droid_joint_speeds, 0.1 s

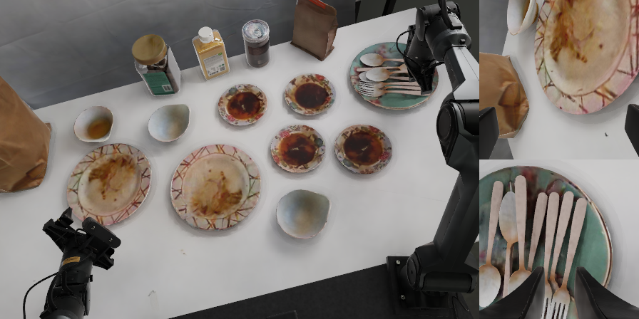R joints -2 122 -100 -10 61 87, 446 -467 108, 18 -19 -96, -96 18 -22, 23. L joints 21 67 -13 34 -21 46, 283 369 108, 82 14 -55, -47 -39 -80, 90. Camera -19 -13 838, 44 1 -90, -23 -97 -12

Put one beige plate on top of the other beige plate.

[0.00, -0.01, 0.01, 0.00, 0.00, 0.00, 0.77, 0.46, 0.98, -0.06, 0.51, -1.08, 1.05, 0.10]
